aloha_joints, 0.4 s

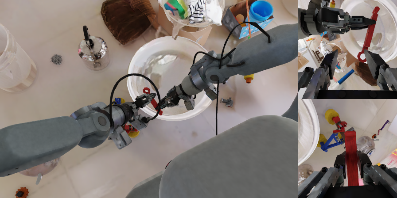R joints 56 39 -130 122 -70 6 12, 314 -72 351, 7 69 -72, -63 59 51, 19. L joints -69 -60 125 -133 5 9 -8, 332 -44 452, 24 -71 -67, 7 70 -71, 49. Camera 110 68 1198, 28 -14 -95, -44 -90 0
[-1.203, -1.051, 2.190, -2.327, 0.095, 0.162, -0.138, 0.48, 0.978, 0.676, -2.268, 2.123, -1.224, 0.110, 0.208, 0.19]

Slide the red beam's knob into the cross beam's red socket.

[-1.276, -1.159, 2.265, -2.290, 0.274, 0.094, -0.103, 0.49, 0.978, 0.676, -2.268, 2.123, -1.224, 0.110, 0.208, 0.00]
